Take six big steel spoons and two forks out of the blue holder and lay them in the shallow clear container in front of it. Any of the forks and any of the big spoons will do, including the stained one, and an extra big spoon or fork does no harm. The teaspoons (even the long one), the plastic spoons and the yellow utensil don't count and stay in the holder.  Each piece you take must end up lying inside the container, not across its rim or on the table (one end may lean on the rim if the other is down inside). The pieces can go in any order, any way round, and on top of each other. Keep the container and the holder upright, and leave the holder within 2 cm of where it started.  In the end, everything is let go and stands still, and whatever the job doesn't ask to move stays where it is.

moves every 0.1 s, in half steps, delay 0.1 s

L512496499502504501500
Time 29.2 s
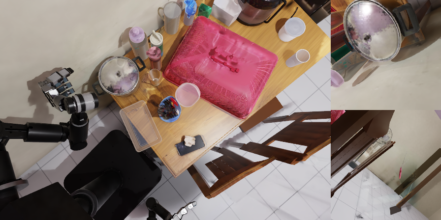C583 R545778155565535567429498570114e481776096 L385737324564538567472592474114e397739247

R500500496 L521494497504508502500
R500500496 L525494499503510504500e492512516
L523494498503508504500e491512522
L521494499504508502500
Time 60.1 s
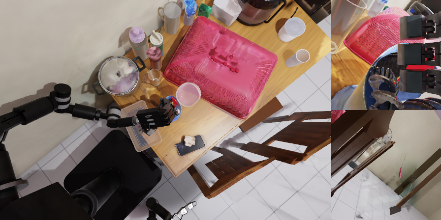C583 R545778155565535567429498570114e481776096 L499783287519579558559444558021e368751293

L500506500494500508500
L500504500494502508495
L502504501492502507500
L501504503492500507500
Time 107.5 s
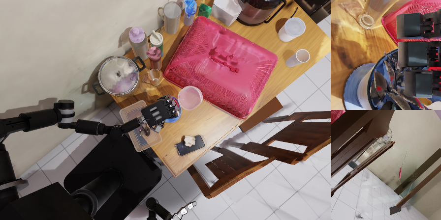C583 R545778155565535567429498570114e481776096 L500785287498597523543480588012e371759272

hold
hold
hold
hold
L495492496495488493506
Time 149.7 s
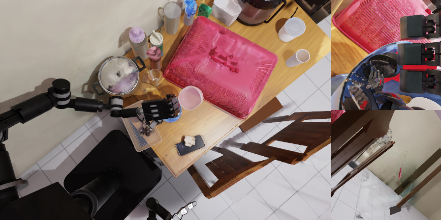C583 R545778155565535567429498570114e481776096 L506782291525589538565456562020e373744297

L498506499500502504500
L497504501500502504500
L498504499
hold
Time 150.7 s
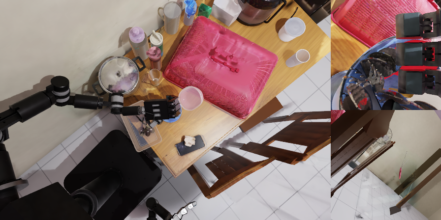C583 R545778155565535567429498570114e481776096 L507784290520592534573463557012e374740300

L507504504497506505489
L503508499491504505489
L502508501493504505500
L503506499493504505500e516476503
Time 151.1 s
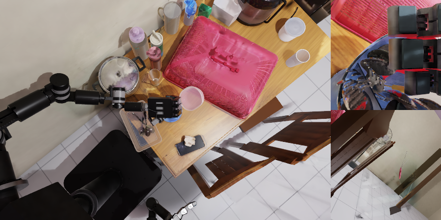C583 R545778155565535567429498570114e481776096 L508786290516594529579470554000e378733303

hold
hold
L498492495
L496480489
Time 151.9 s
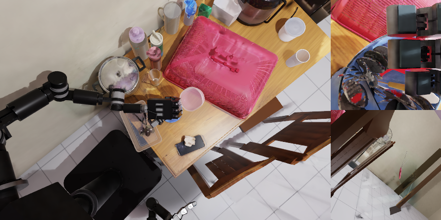C583 R545778155565535567429498570114e481776096 L507780287514595529577471556000e375734304

L490444471494484495500
L488440465492486494500e488542470
L494466477493492496500e497514488
L498494490494498499500
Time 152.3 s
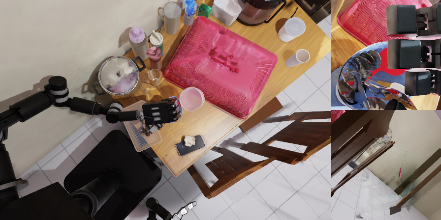C583 R545778155565535567429498570114e481776096 L505767282516594529569468565000e371744299

hold
hold
hold
hold
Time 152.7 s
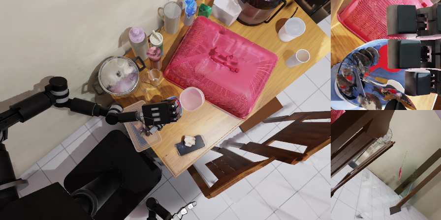C583 R545778155565535567429498570114e481776096 L505767281516595528569469566000e371744299

L486462493498494499500
L472424484496490498500
L468414478490490497500
L469416481492490498500
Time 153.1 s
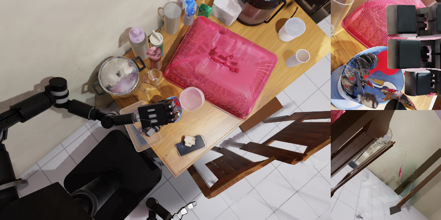C583 R545778155565535567429498570114e481776096 L501756279515595529565468569000e371745299

L465418481495490497500
L459422480496490500500
L465456485500494504500
L473488487504500506500
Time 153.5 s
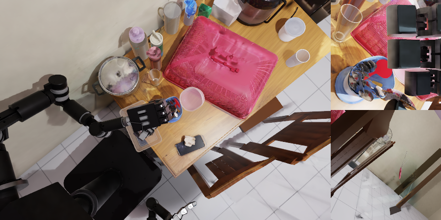C583 R545778155565535567429498570114e481776096 L493740276514595528560470574000e373741301

L474500490505500507500
L475498492505500507500
L475496492505500507500
L473496491505500507500
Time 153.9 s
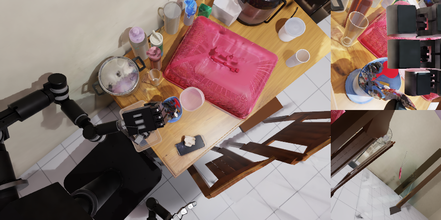C583 R545778155565535567429498570114e481776096 L488739273508594532561470573000e374738302

L483498494
L483500494502500505500
L476502495505500507500
L475500492507500508500
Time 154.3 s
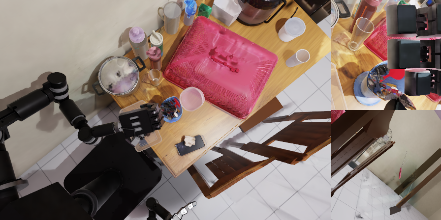C583 R545778155565535567429498570114e481776096 L483739272504594535563470572000e374737303

L475500492507500508500
L473500491505500507500
L473502491505502507500
L482502496502500505500
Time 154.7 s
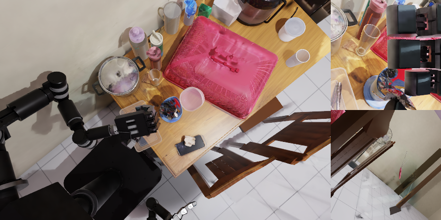C583 R545778155565535567429498570114e481776096 L477739271499592540564470571000e375735304

L486508497504500506500e499510493
L481514498507500508500e497512492
L479518497505500509500
L479518498506500510500
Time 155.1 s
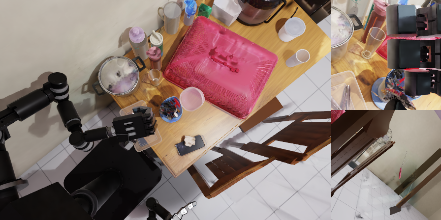C583 R545778155565535567429498570114e481776096 L473741270494590543566471569000e375736303

L479518498507500508500
L480516499507500508500
L486520502505500507500
L492526503504502506500
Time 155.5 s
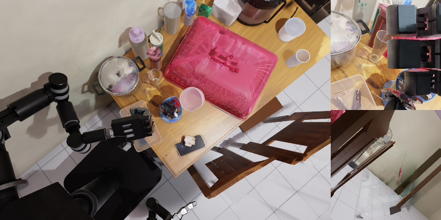C583 R545778155565535567429498570114e481776096 L469745270488587548568472568000e375736303

L495526506505502504500e487518494
L495526506505500504500e488522492
L496528505504500506500
L495526506504500506500
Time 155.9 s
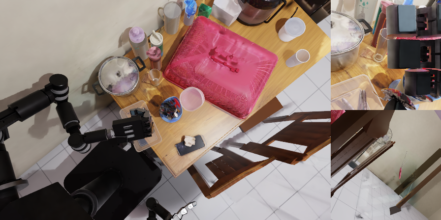C583 R545778155565535567429498570114e481776096 L468750271485585551570472566000e373739302

L496516505
L497518505503500504500
L497524505505500504500
L495526506505500504500e488518492
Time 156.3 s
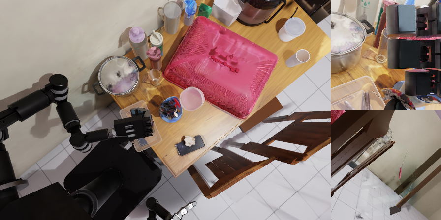C583 R545778155565535567429498570114e481776096 L467755272483583552570473566000e371740303

L496526507505500504500e488520492
L497528505504500506500
L495528506504500506500
L496518505
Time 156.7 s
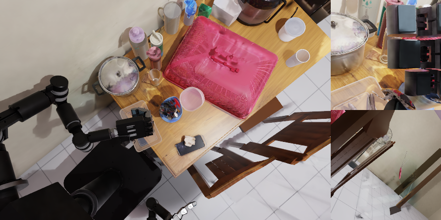C583 R545778155565535567429498570114e481776096 L466760273479581555571474565000e370743302

L497518505503500504500
L497524505505500504500
L497526505505500504500e488516492
L496526507505500504500e488516492
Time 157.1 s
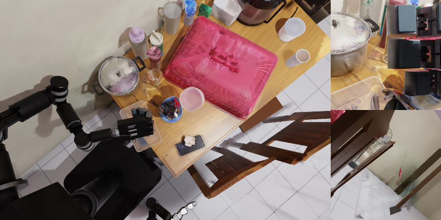C583 R545778155565535567429498570114e481776096 L465765275477579557572474564000e368744301

L495528506504500506500
L495526506504502506500
L498518504
L498518504503500504500
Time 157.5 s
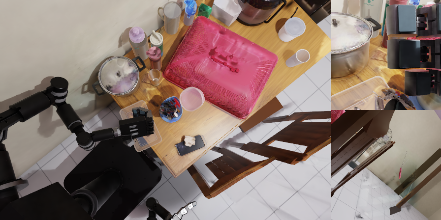C583 R545778155565535567429498570114e481776096 L465770276474576560573475563000e367746301

L497524505
L496528503503500504500e487518489
L496526503e488518488
L496528503503500504500
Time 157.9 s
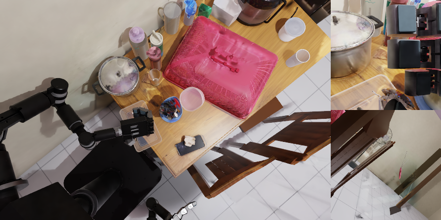C583 R545778155565535567429498570114e481776096 L464776277472574561574476563000e365748300

L498528504
L499528502
L499528502
L499522502
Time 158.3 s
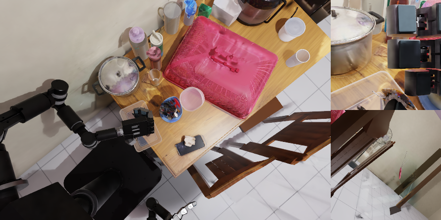C583 R545778155565535567429498570114e481776096 L464782278471573562574476563000e363750299

L500520500
L500524500
L498528499
L498518499
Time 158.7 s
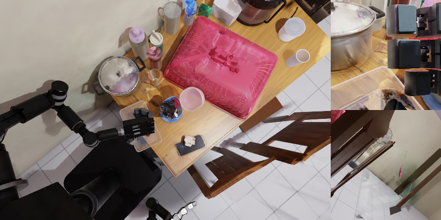C583 R545778155565535567429498570114e481776096 L464787278471573562574476563000e362752298

L503512490
L505514480
L507516477
L504512482
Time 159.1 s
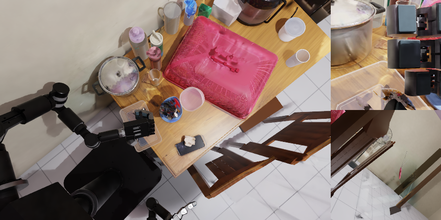C583 R545778155565535567429498570114e481776096 L464790276471573562574476563000e362753295

L508512484499504502500
L514514485499506502500
L515514483497506501500e502506487
L515514483497506501500
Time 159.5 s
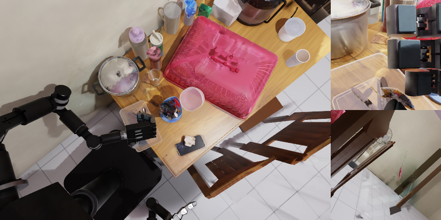C583 R545778155565535567429498570114e481776096 L466793272472573563576477560000e363754293

L513518482497506501500
L513520482497508501500
L513518482497508501500
L510516485497506501500
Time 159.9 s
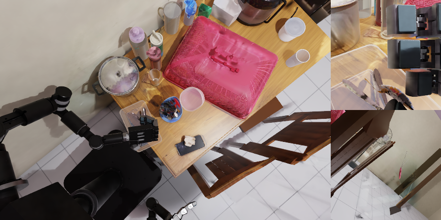C583 R545778155565535567429498570114e481776096 L469797268475574563580479557000e363755291

L510518485497506501500
L510520485497508501500
L508520484497508501500
L507518486497506501500
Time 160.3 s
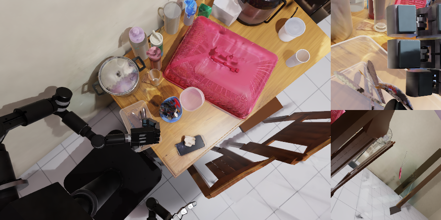C583 R545778155565535567429498570114e481776096 L472801265478575562583480553000e363756291

L504510493
L504510493497502501500
L504514491497504501500
L504514491498506499500
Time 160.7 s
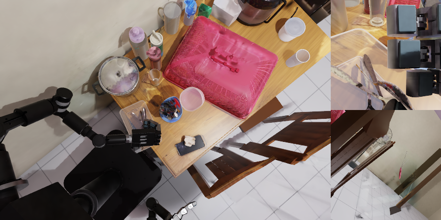C583 R545778155565535567429498570114e481776096 L472804263479576562584482551000e363756290

L504514493
L502512492499504502500
L501512494
L503510495497502501500
